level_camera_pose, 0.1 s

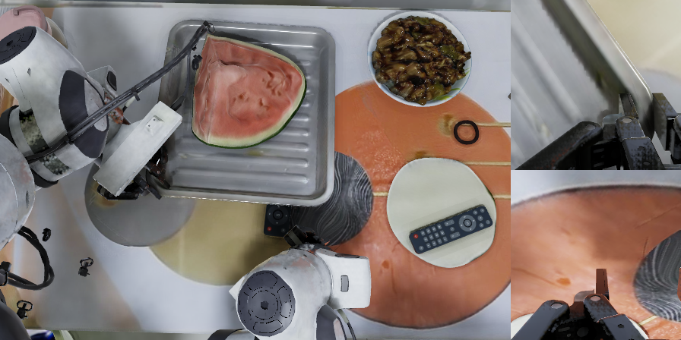R 125 1042 161, 33 90 29, -66 0 75, 51. L -152 998 263, 38 89 -27, -60 2 -80, 18. Camera 1100, 0 96 28, 100 0 0
R531761290533590529434500575051 L462749316538589473440502420018

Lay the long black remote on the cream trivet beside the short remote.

R525761292528590534423500564056 L462749316538589473440502420000
